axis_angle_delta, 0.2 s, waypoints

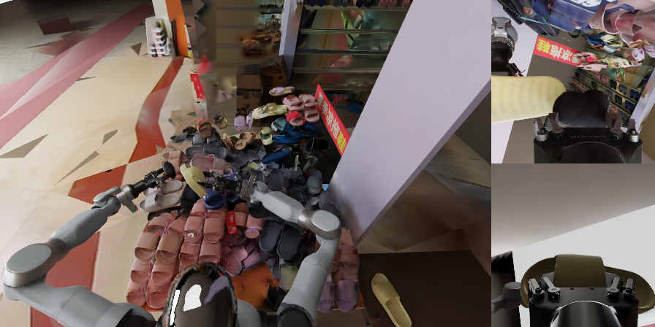R 536 90 549, -4 91 42, 95 16 -26, 77. L 641 248 484, 58 -81 11, 79 52 -34, 72. Camera -101 -65 1274, 70 -5 -71, -4 -100 3

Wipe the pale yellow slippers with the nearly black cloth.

right position: 1.4 0.2 0.7; rotation: 0.54 0.81 -0.22 8.9; gripper: 5.0
left position: 0.5 -0.4 0.7; rotation: -0.98 -0.13 0.14 7.8; gripper: 4.6
